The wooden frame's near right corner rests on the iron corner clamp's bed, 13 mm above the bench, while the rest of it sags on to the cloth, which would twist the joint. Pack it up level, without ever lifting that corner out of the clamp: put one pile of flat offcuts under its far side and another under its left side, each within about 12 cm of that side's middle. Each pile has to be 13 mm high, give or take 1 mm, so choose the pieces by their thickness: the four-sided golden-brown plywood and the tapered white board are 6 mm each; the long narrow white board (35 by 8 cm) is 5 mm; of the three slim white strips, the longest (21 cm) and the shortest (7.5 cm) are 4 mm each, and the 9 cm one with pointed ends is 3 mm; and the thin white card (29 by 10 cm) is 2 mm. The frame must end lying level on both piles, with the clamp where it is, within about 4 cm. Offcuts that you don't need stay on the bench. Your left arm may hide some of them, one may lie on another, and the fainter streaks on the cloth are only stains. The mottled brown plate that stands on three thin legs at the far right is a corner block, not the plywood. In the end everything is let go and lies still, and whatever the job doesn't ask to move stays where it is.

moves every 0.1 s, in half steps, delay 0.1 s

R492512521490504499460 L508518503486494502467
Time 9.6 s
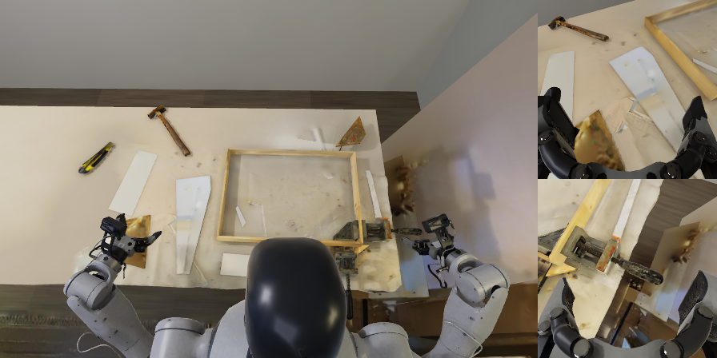C564 R622752329473561575593497537121e617757221 L397744333537527589592505461121e419768226

R483526542482508496460 L518538504473488505467
R474530554479506494460e564432523 L530544501469490507478e478480463
R474530555477506493460e575410528 L530546499467488506495e463470456
R478540552473506491460 L531554493465488508500
R478538554475506491473 L535552492465490506500
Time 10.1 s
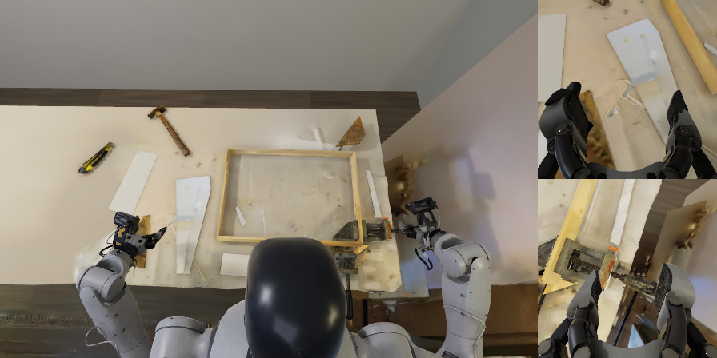C564 R617759341480573565596501529055e628743228 L401754333525550583596499472088e414764221

R480532554477506491489 L537550490465490506500e454464481
R480530554477506493500e554318574 L538548488465490506500e440454479
R491526545477506491500e533242582 L538554480465490508500
R511520525482504484500 L524532486479496506500
R501532530480504484500 L528530487481496504500e454460497
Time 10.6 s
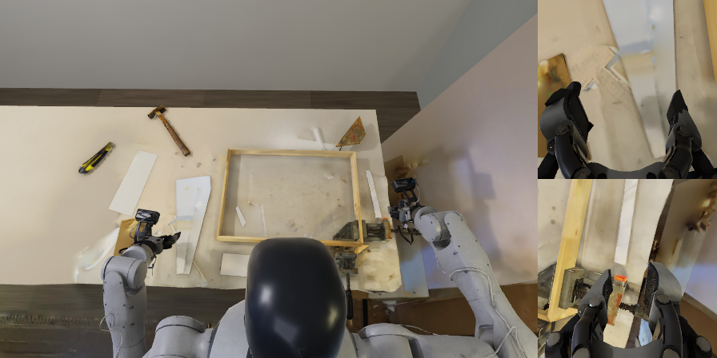C564 R611766354484584552597504522037e639706245 L409766330513573567599497484088e404757219

R486542541477506491500 L530544479471488505500e437444505
R482542550475506489500 L539556470465492508500
R480544552475508491500 L539556470467492506500
R478542554475506491500 L539552472469492507500e445448540
R487528531485502494500 L526530485483496504500e451444525
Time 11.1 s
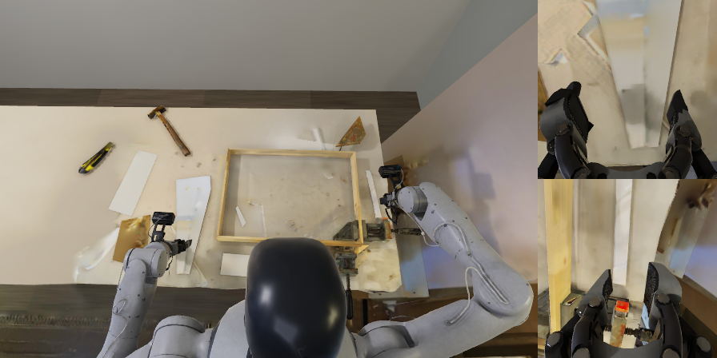C564 R607775365493593535599502514037e628684271 L417778324504589546600498496088e394748223

R487524527489502495500 L516528486487500505500
R489526529486506496500 L516536482486496502500
R484526533486504496500 L516534484486496502500e471460527
R490518519492502499500 L511520491492498501500e468452521
R493516513494502497500 L500508496
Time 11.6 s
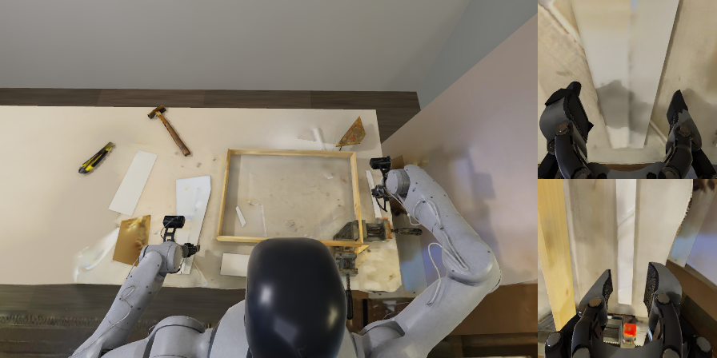C564 R604781372497597524599501510037e617686287 L422785321500593536600499501088e385738229

R495516511494502499500 L500506496
R493516513496500500500 Le483466506
R495514510496502500500 Le479456510
R495512508 L496500498
R495510508496500500500
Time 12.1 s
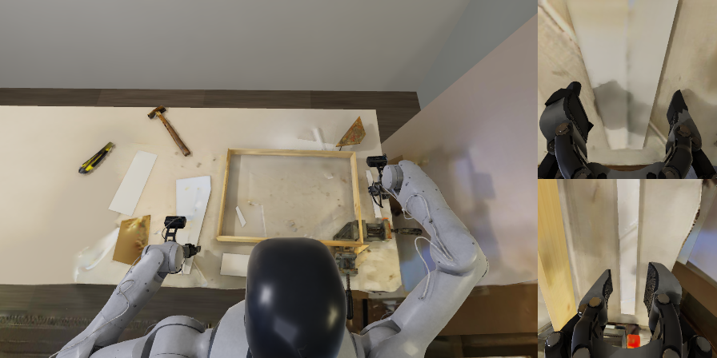C564 R603785375498598520600500508037e613688292 L422786320500594535600500500088e381730231

R495508506 Le489472507
R495508506498500500500 Le487464509
R495508506496502500500 L496502498
R496506504
R498502504
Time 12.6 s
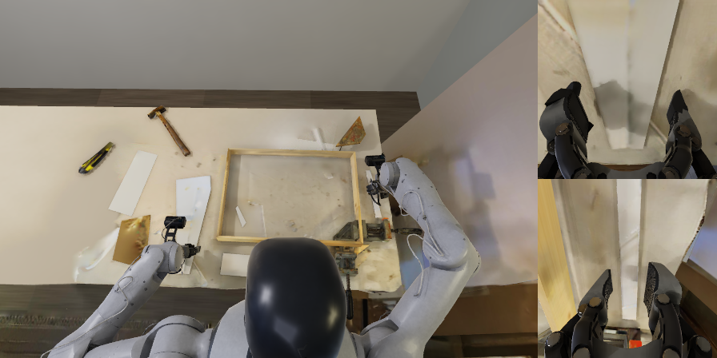C564 R603787377499598517600500507037e610690294 L422786320500594534600500500088e379725232

Le495488506
Le495488506
hold
hold
hold
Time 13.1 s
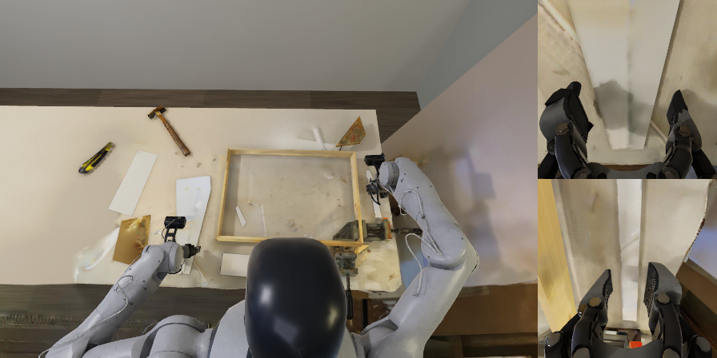C564 R603787377499599517600500507037e610691295 L422786320500594535600500500088e379724232

hold
R500504500 L500504502
R500510500 L500506502
R500512502 L500510500
R500510502 L502510500
R500508502 L500510500e495488506
R500504502 L500504500e495488506
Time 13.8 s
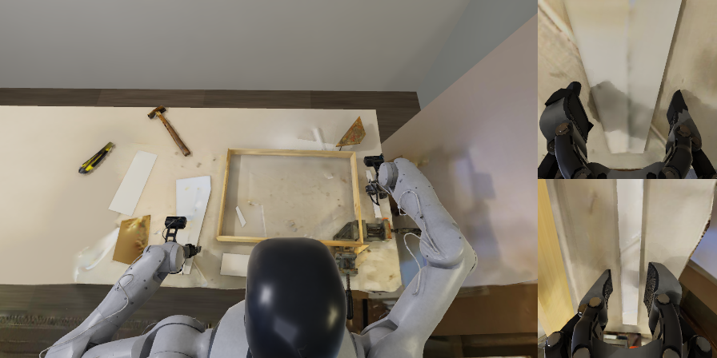C564 R603789377499599517600500507037e609692296 L422788321500594535600500500088e379724233

L498504496
hold
hold
hold
hold
R500500500500500500464 L500500500500500500460
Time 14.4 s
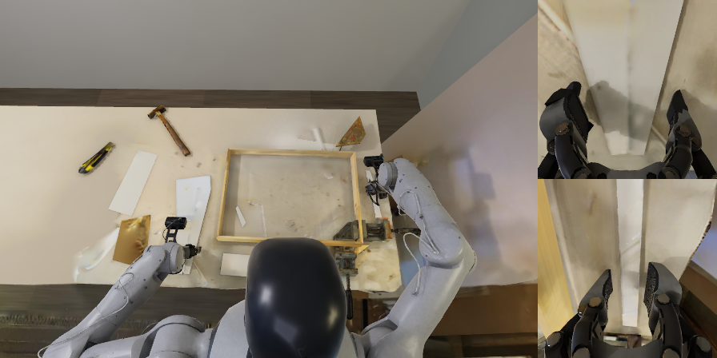C564 R603789377499599517600500507037e609692296 L422789320500594534600500500088e378723233

R500500500500500500464 L500500500500500500460
R500500500500500500478 L500498500500500500460
R500500500500500500481 L500500500500500500460
R500500500500500500481 L500500500500500500460
R500500500500500500481 L502500500500500500460
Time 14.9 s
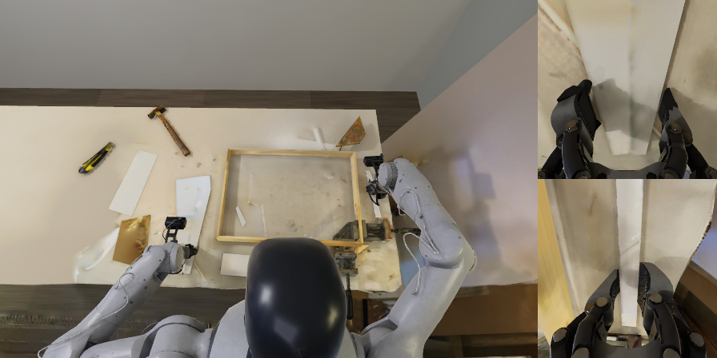C564 R603789377499599517600500507020e609692296 L422789320500594534600500501069e378722233

R500478500 L498480500492500499490
R498454500 L494458497484502498490
R496434502 L474448499484504498490
R494428501502498498490 L460448496484506498490e494468503
R484428500502494500490 L447464486490506499490e500490480
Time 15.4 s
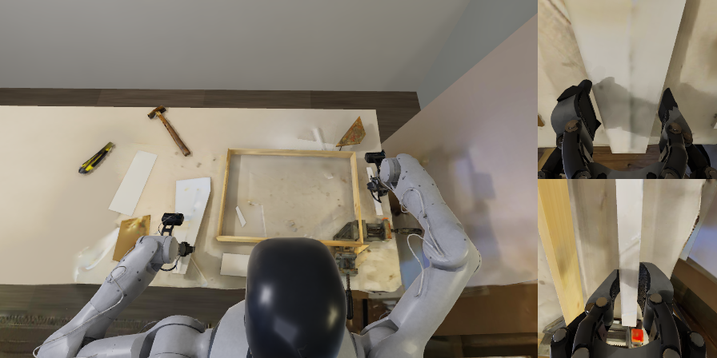C564 R602780377499599517600500508020e610688294 L419781318502597523600498498069e377720235

R476432497502494500490 L440480479494506501490
R458450495502490500490 L439494471496504500490
R442464494500486498490 L440498475500506500490
R435482483498484498490 L441500473502506500490e514508447
R434492479500482500490 L439500473502506500490e509494451
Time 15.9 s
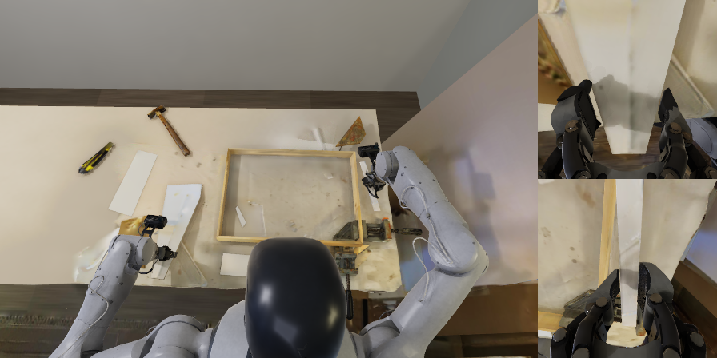C564 R592768375497599517599500516020e609680292 L405777312504598519599498489069e380723226

R437498471500482500490 L437500469500506500490
R439498467500484498490 L439500469498506498490
R440498463502484498490 L441500473500506498490e508488467
R440498461502482500490e507492489 L438500475500506500490e505476468
R442496459500482500490e507494491 L437500469498506502490
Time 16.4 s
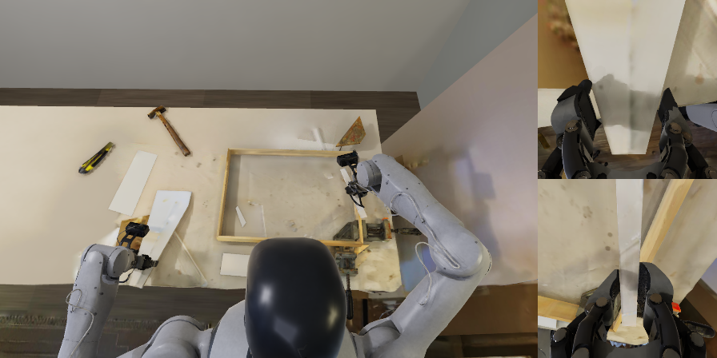C564 R575768368495598517595499531020e608676290 L389777305506598519598498481069e383722215

R442498459500484500490 L439500471500506500490
R442498459500484500490 L439500473500506498490e504476478
R444498458500482500490 L439500473500506500490e500466482
R444496458500482500490 L437500473498508502490
R444498458500484500490 L441500473500508500490
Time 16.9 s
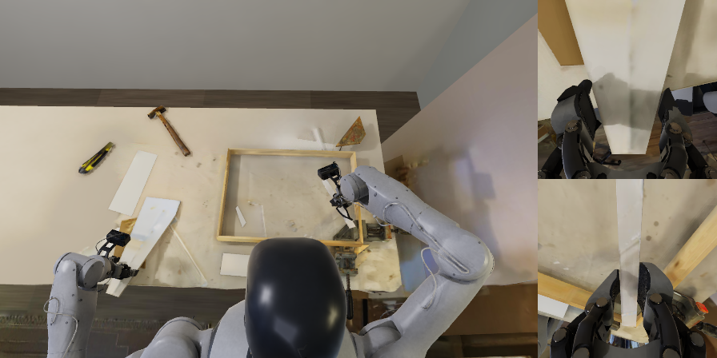C564 R560768357492599515589500545020e608674289 L374777298507598518596498473069e384718209

R444498458500484500490 L444514476506506499490
R442498456500482500490 L452526477512504497490e511480473
R442498456502482498490 L474546483519500494490e518490464
R444498456500484498490 L490560485521498494490
R444498456500482500490 L501540490513498495490
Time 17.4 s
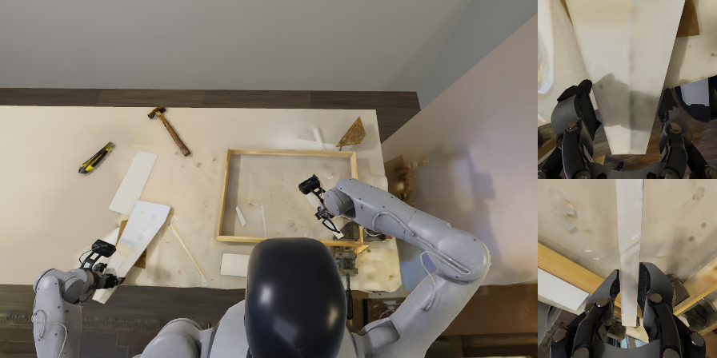C564 R546768346490599514582500558020e605672289 L363784294510595529595500468069e387717204

R444498456500482500490e487498507 L504512496
R445498454500484500490
R444500456500484500490
R444502456500482500490
R443502454500482500490
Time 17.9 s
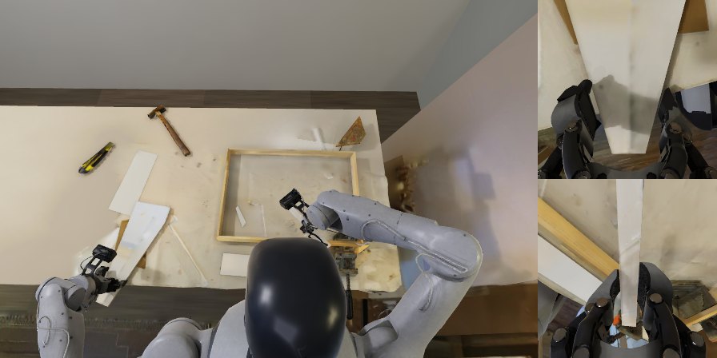C564 R532767335488598513572500569020e600670291 L363787293511594532595500469069e389719201

R443502454500482498490
R444500456500482498490
R444500456500484500490 Le498488500
R444502456500484500490 Le496486500
R442502456500482500490
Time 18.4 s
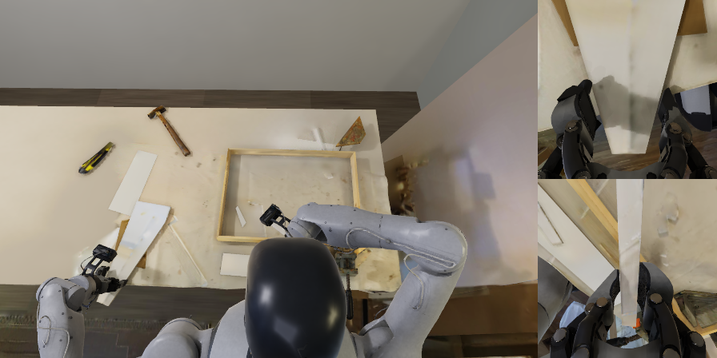C564 R517767324486598511561500579020e592669294 L363787293511594533595500469069e389719201

R442500456500482500490
R442500458500482498490
R442502458500482498490
R442506459500484500490e454510517
R442510461500484500490e452514517
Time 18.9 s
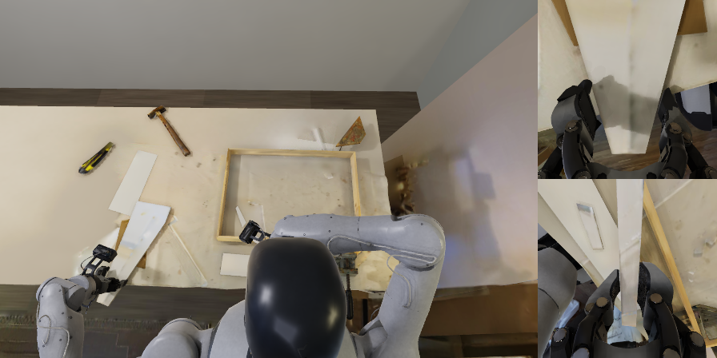C564 R502767313485598509549500587020e581668298 L363787293511594533595500468069e389718201

R446524464500484500490
R451538469500486498490
R474528481500492498490
R485530488500494500490
R487538495
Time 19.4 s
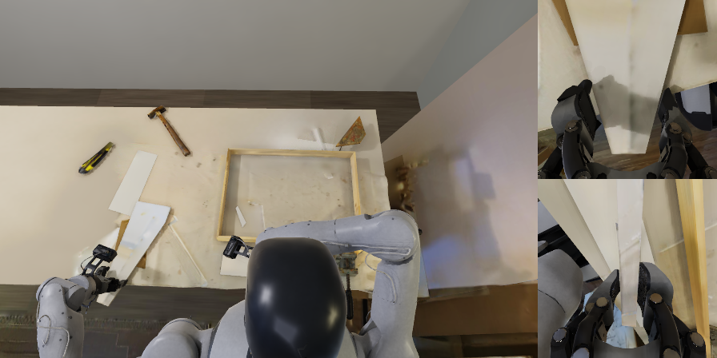C564 R491773306484598507539500592020e570672301 L363787293511594532595500468069e389718201

R491542491
R495526493500498498490
R498522498 Le498488500
R500522502 Le498488500
R502522500
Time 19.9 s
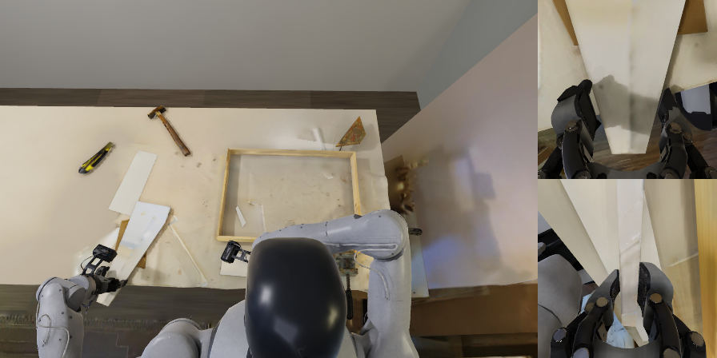C564 R489781305484598506537500593020e566676303 L363787293511594532595500469069e388717201

R502518502
R502516502
R502514502
R500512502
R500512502
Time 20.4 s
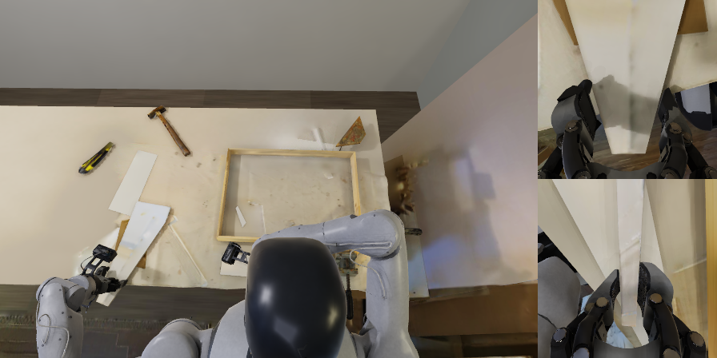C564 R489785304484599506537500593020e565679304 L363787293511594532595500469069e388716201

R502512502
R502508502
R502504502
hold
hold
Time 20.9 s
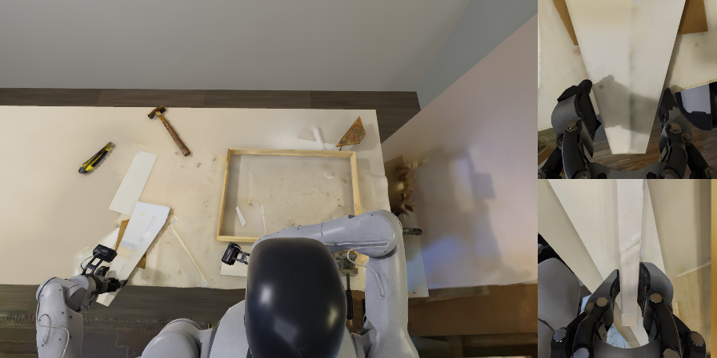C564 R489786304484599506537500593020e564680305 L363787293511594532595500469069e388716201

hold
hold
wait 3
R500500500500498500540 L500500500500500500520
R500500500500498500540 L500500500500500500520
R500500500500500500540 L500500500500500500516
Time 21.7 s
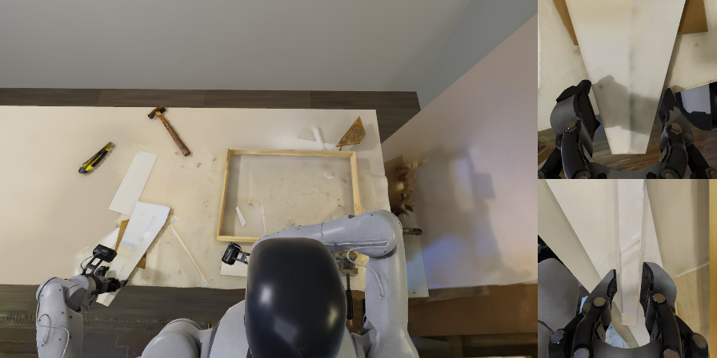C564 R489786305484599507537500593036e564680305 L363787293511594532595500469077e388716201

R500500500500500500540
R500500500500500500531
R500500500500500500518
R500500500500500500505
hold
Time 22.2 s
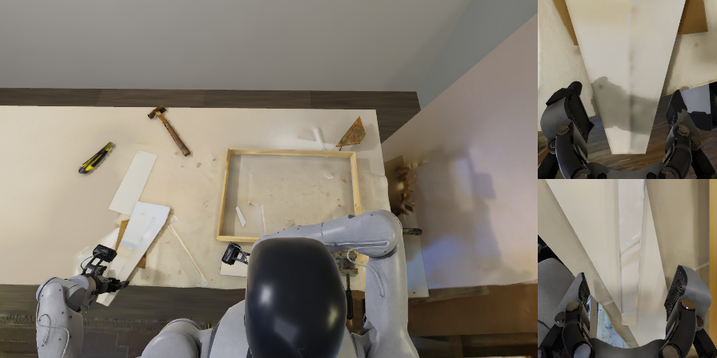C564 R489786305484598507537500593090e564679305 L363787293511594532595500469087e388716201

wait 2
R510500499498490496500
R520500498497480490500
R528500501498476486500
R528500501499474488500
R522500502499480490500
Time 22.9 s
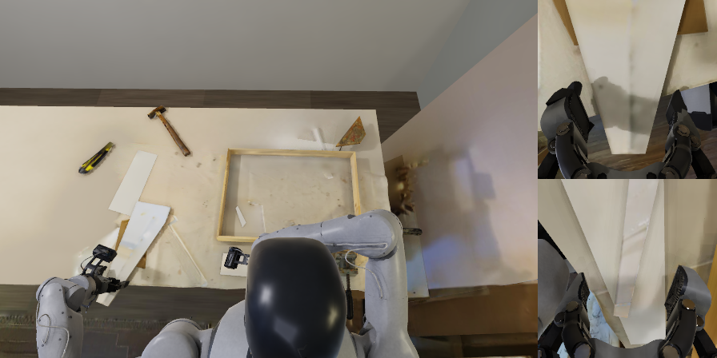C564 R493787304490599502522500597090e563678304 L363787293511594532595500469087e388716201

R518504502499486492500
R514506502501488494500
R514506502499490494500
R512506499499490494500
R510504501501492494500
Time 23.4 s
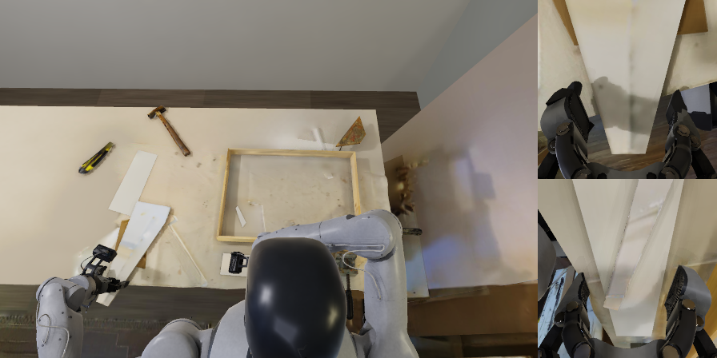C564 R497788304496600500509500600090e562677303 L363787293511594532595500469087e388716201

R506506501
R500508502
R500508502
R500504500
hold
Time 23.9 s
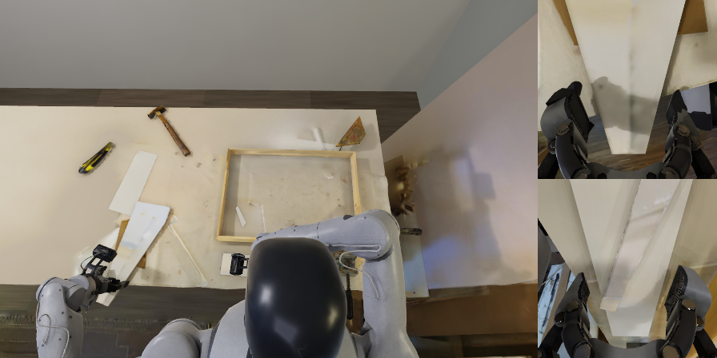C564 R498790304499600501507500600090e560677303 L363787293511594532595500469087e388716201

hold
hold
R500500500500500502460 L514488518
R500500500500500502460 L527474533500498500500
R500500500500500500460 L539470547
R500500500500500500460 L543476549502498500500
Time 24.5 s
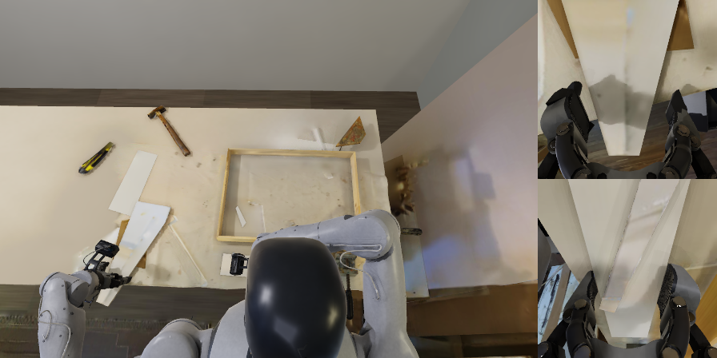C564 R498790304498600501507500600072e561677303 L367784297511594532595500470087e387716203

R502486502500500500460 L545482551
R502470502500500500460 L547484551502498500500
R501450508 L547486551
R501438512 L549488552500500500500
R505436527500504500490 L547488551
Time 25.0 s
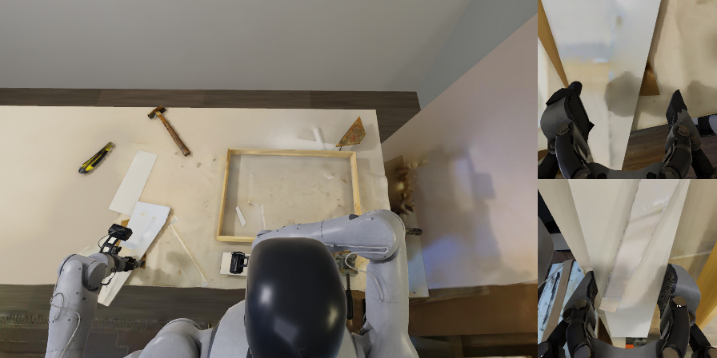C564 R498783304498600500506500600072e563674302 L377780310509594534596500474087e382714211

R508440537 L549488552500498500500
R510456553502506502490 L547490551
R514468560502508502490 L549490552500500500500
R519484564500508500490 L547490551500498500500
R519492568502508500490 L549490552
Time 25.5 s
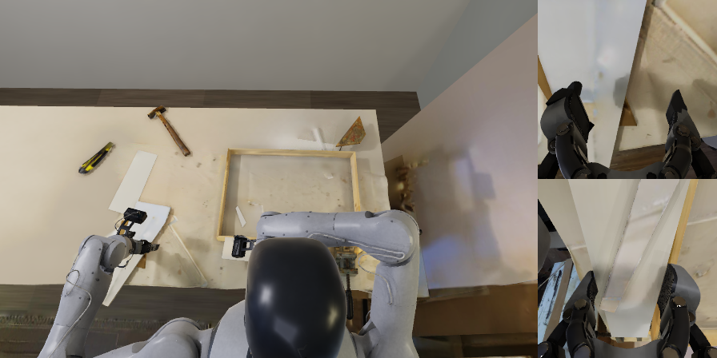C564 R501772315498600500510500600072e569670300 L389777324508594534597500477087e378710224

R521498569502510500490 L547492551500500500500
R521500567500508500490 L545492551502498500500
R521500567500508500490 L545494551502498500500
R519498566500508500490 L547494551500498500500
R521498567500508500490e509526513 L545494551500498500500
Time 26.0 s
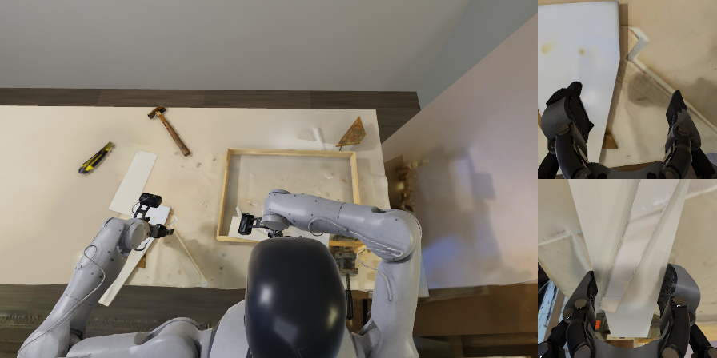C564 R506772332498600501516500599072e571673302 L400775337507593535598500480087e375704239

R521500567500508500490e506528515 L545494551500498500500
R517500564500508502490 L545496551
R519500564500508500490 L545498551500498500500
R521500565500508500490 L543498549500496500500
R519502564500508500490 L545498549
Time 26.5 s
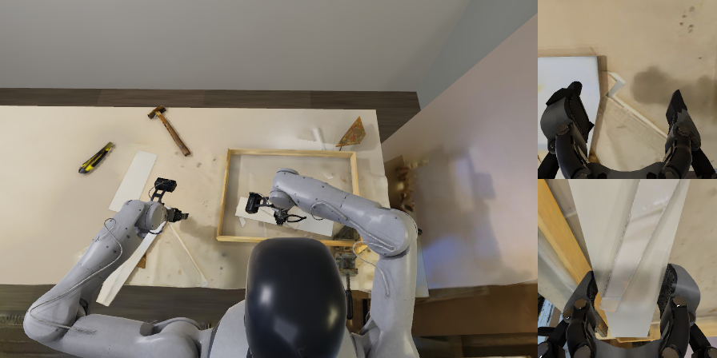C564 R511772348498600501522500598072e571679305 L412774350506593536599500483087e378697257

R519508564500508500490 L545496551500498500500
R517516562500506500490 L545496553500496500500
R516530554500506500490 L545498553e533476564
R515542550500506498490 L546498553502498500500e535478562
R510554535 L543498551502496502500
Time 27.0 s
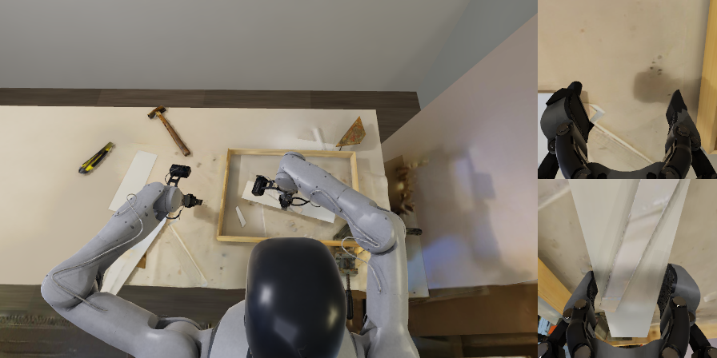C564 R516776364498600501528499596072e567687308 L423773364506593536599499486087e385692274

R505562525500504500490 L545500551
R503558510 L547502551500498500500
R504550504 L545502553500496500500
R500526502 L546504553500496500500
R500508500 L546504553502496498500
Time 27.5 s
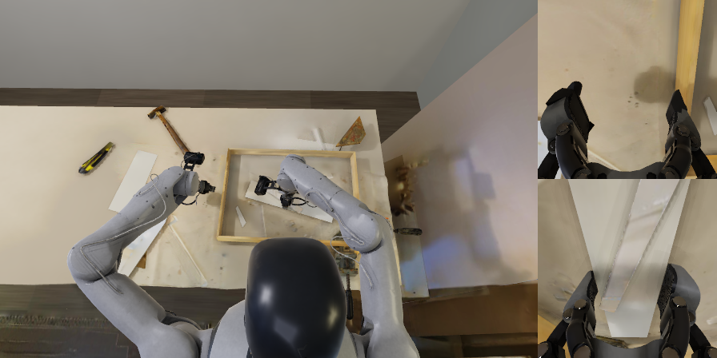C564 R517789368499600501530499595072e563697310 L434773377504593536599500489087e395690288

Re488490497 L547506551
Re486488496 L545508551500496500500
L547510551
L547512549500496500500
L527508527e542496525
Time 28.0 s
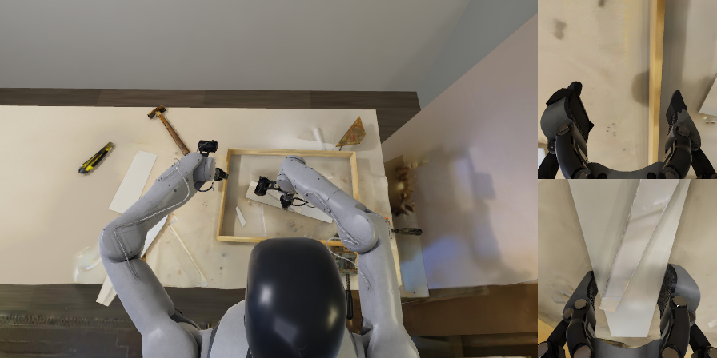C564 R517790368499600501530499595072e562696309 L446775391503593537600500493087e408692300

L524512523e538496520
L519512530
L525514529500498500500
L516512516
L513512509
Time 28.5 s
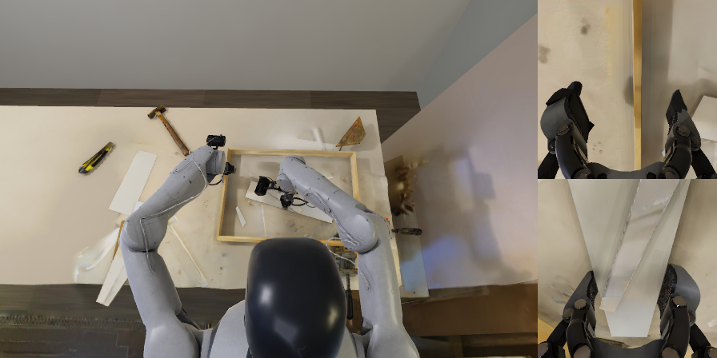C564 R517790369499600501530499596072e562696309 L452778398502593537600500495087e418694306

Re488492497 L511516509
Re488492497 L511516507e523498509
R504498502 L509514507e521494506
L501508508
L501508506
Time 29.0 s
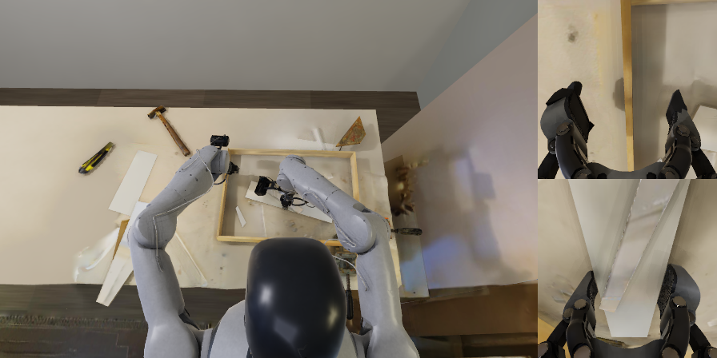C564 R517789368499600501530499596072e561695309 L454781400503593537600499495087e423695308

L504510502
L506510503
L506510505500498500500
L504508502e514492504
L502504500e510488501
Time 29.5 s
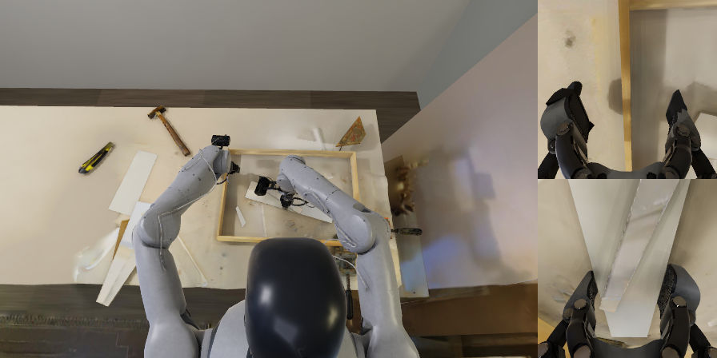C564 R517789368499600501529499596072e561695309 L455783401502593537600499496087e425696309

L496498502
hold
hold
hold
Le520476502
Le542458505
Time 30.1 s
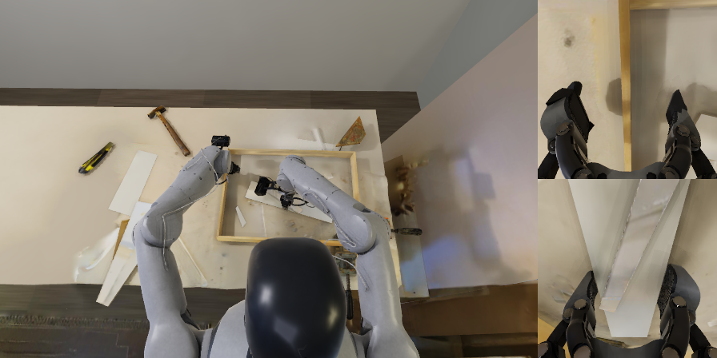C564 R517789368499600501530499596072e561695309 L455784401503593537600498496087e428694309

L492496503e554454504
L490496503e560460503
L488496503e564466501
L488498503e566474499
L488498503e569484497
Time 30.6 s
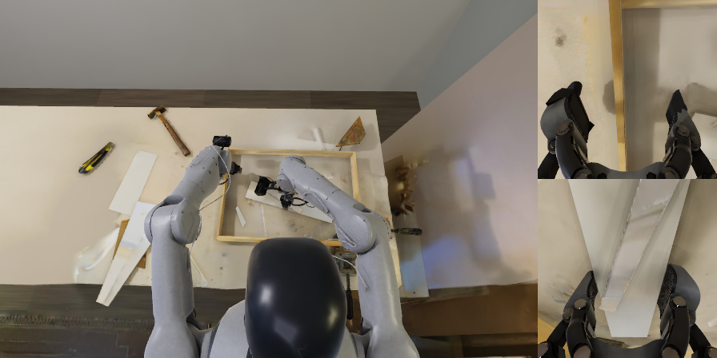C564 R517789368499600501530499596072e561695309 L457784401504593537600497496087e441685310

L488498501
L488496503
L496500500
hold
hold
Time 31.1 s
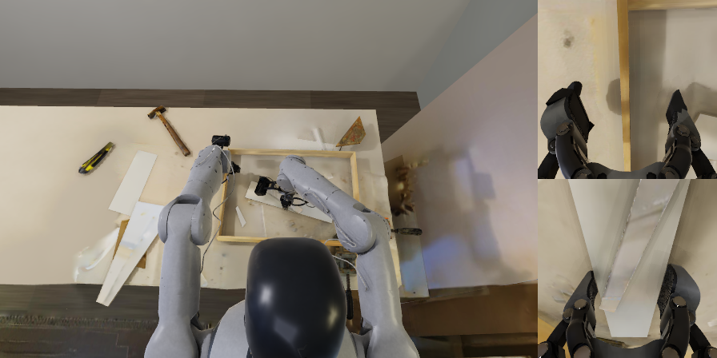C564 R517789368499600501530499596072e561694309 L455783401502593537600499496087e449684310

R513492495500500500520 L500502500500500500460
R527484491500500500520 L500502500500500500460
R552478488500500500516 L500500500500500500460
R564480483 L500500500500500500460
R573484480 L500502500500500500460
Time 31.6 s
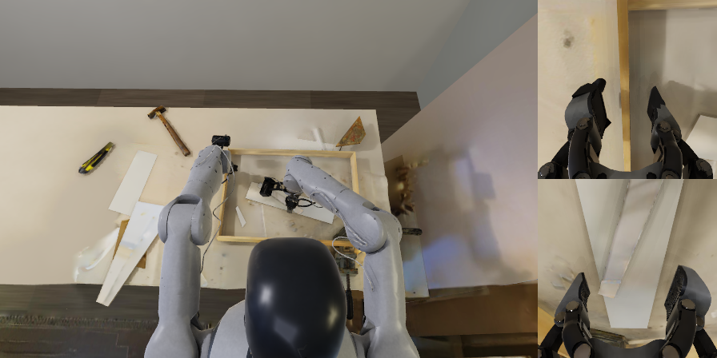C564 R524786366498600501529500596090e567689308 L455783401502593537600499496036e449684310

R571488480 L500502500500500500472
R573492478 L500502498500500500490
R571494478 L502500498500500500492
R544496487 L502500498500500500492
R535498490 L502502498500500500492
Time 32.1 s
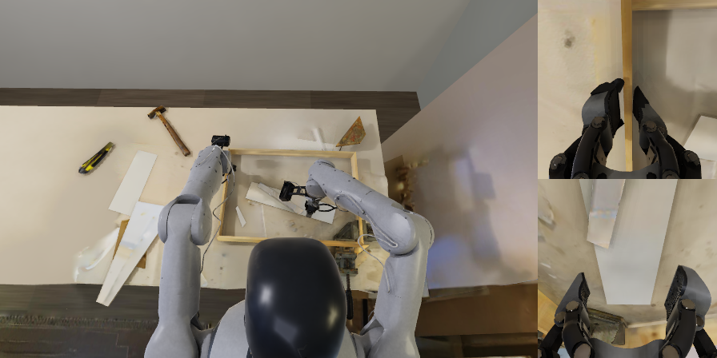C564 R540784361498600501530500596090e581681304 L455783401502593538600500496009e449683310

R540502486 L502502500
R544502487500500502500e544498487
R527500491e531500491
R519504492
R517508494
